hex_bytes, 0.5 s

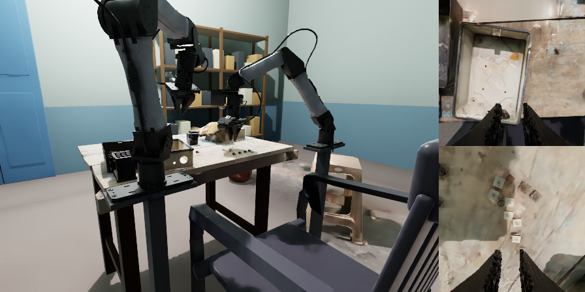R 61 197 995, 0 100 1, -88 0 48, 19. L -137 60 795, -21 93 30, 84 1 54, 22. Camera 245, 0 23 97, 100 0 0

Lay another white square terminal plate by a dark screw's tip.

7FE8198868057F0850CB7800800800800800800C72
